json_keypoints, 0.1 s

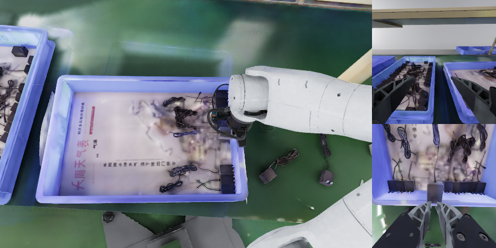R 315 -323 151, -1 -5 -100, 94 -34 1, 15. L 360 410 262, 90 -35 -25, -36 -93 -2, 79. Camera 145 -59 868, 31 -17 -93, -35 -93 5
{"right": {"points": [316.2, -316.6, 271.0, 298.4, -317.2, 151.1, 331.0, -328.9, 151.3]}, "left": {"points": [251.7, 452.2, 291.5, 342.2, 364.4, 260.7, 378.1, 456.4, 262.5]}}

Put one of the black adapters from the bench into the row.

{"right": {"points": [316.3, -316.6, 271.0, 301.6, -318.4, 151.1, 327.7, -327.7, 151.3]}}
